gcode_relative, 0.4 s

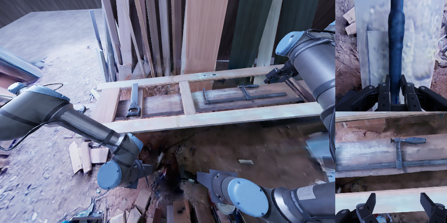R 600 -564 261, 8 1 -100, 14 -99 0, 87. L 388 990 39, 1 -4 -100, 98 19 0, 25. Camera 76 -2 758, 47 11 -88, 11 -99 -7

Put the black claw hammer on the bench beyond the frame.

T1 G91 G1 X0.0 Y0.0 Z0.0 A0.0 B0.0 C0.0 S87.6
T2 G91 G1 X0.6 Y0.6 Z-5.3 A0.0 B0.0 C0.0 S0.2
